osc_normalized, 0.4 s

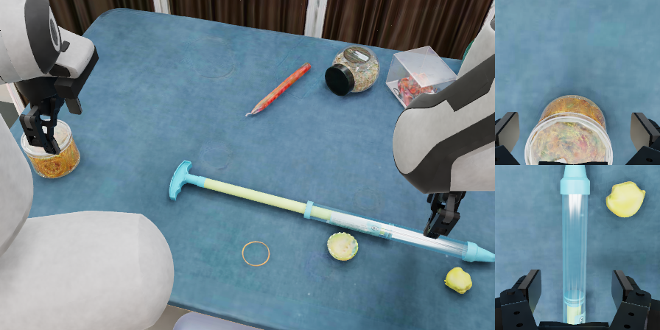R 381 -115 95, 0 0 -100, -100 -3 0, 55. L 341 498 104, 4 1 -100, -99 -14 -4, 85. Camera -111 8 722, 60 21 -77, 33 -94 0

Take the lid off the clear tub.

[0.002, 0.003, -0.003, -0.002, -0.004, 0.000, -0.29, -0.026, 0.199, 0.019, 0.001, 0.004, 0.034, -1.00]
